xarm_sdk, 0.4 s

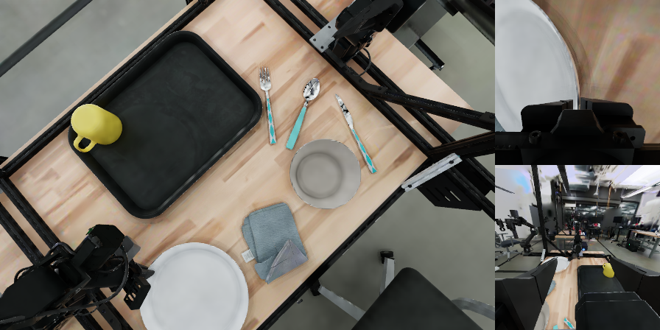R 2 -241 379, 0 100 -4, 100 0 5, 80. L -78 293 31, -50 -21 -84, 80 26 -54, 6. Camera -116 -11 701, 10 -7 -99, -68 -73 -1
right.set_servo_cartesian([1.6, -241.0, 378.9, 131.6, -86.4, 138.6])
right.set_gripper_position(850)
left.set_servo_cartesian([-78.3, 293.3, 30.8, -147.5, 2.2, 109.5])
left.set_gripper_position(61)

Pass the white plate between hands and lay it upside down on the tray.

right.set_servo_cartesian([1.6, -240.9, 378.7, 132.2, -86.3, 138.0])
left.set_servo_cartesian([-79.0, 292.6, 54.5, -142.5, 9.8, 108.8])
left.set_gripper_position(0)
